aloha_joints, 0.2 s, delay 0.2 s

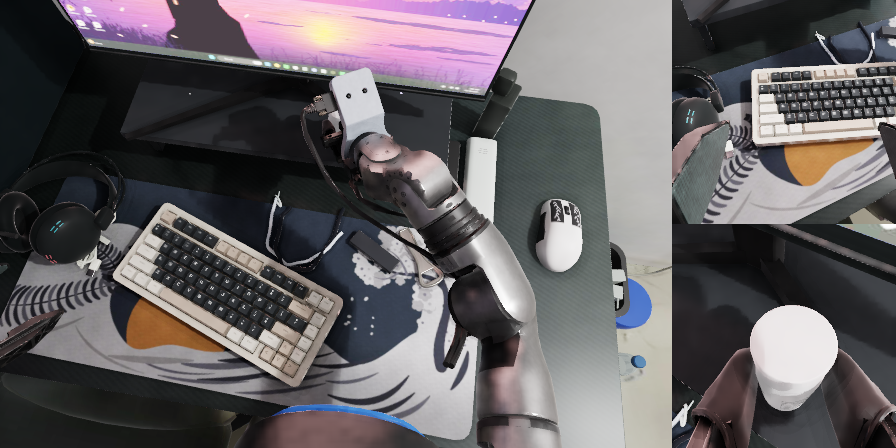R joints -90 -19 42 38 71 49 -20, 452 37 148, 75 40 -53, 46 -89 -2, 31. L joints 42 67 89 -7 -40 50 -85, 163 338 225, 71 -42 -57, -49 -87 3, 82. Camera 90 11 670, 37 3 -93, 8 -100 0
[0.733, 1.174, 1.545, -0.118, -0.701, 0.875, -1.479, 1.00, -1.577, -0.336, 0.729, 0.656, 1.242, 0.847, -0.347, 0.38]

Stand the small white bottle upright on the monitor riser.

[0.733, 1.174, 1.545, -0.118, -0.701, 0.875, -1.479, 1.00, -1.579, -0.324, 0.743, 0.668, 1.224, 0.820, -0.337, 0.00]
